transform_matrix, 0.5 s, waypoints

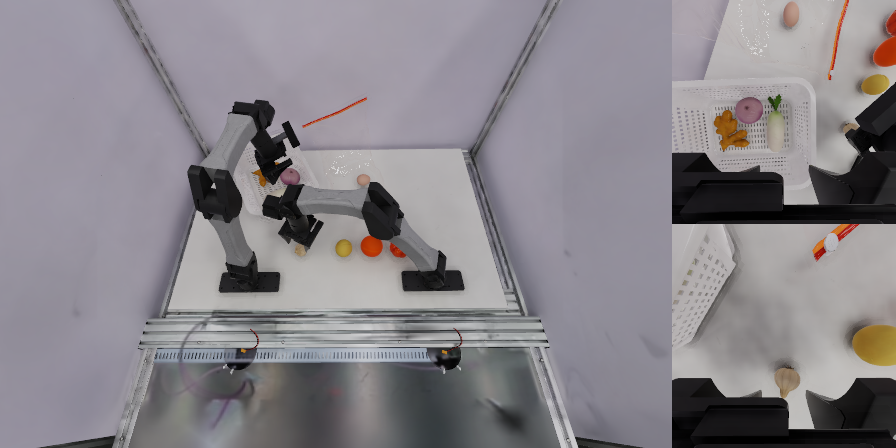R 113 145 61, 14 -2 -99, -45 -89 -5, 67. L 317 236 195, 8 -23 -97, -93 -38 1, 74. Camera -339 -6 955, 51 2 -86, 0 -100 -2
right matrix: 0.884 -0.447 0.137 0.113 -0.449 -0.893 -0.016 0.145 0.130 -0.047 -0.990 0.061; gripper: 0.067
left matrix: 0.368 -0.926 0.080 0.317 -0.896 -0.376 -0.234 0.236 0.247 0.015 -0.969 0.195; gripper: 0.074

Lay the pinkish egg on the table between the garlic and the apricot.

right matrix: 0.966 0.192 0.172 0.219 0.189 -0.981 0.036 0.052 0.176 -0.002 -0.984 0.097; gripper: 0.066
left matrix: 0.366 -0.927 0.080 0.317 -0.897 -0.375 -0.234 0.236 0.247 0.014 -0.969 0.195
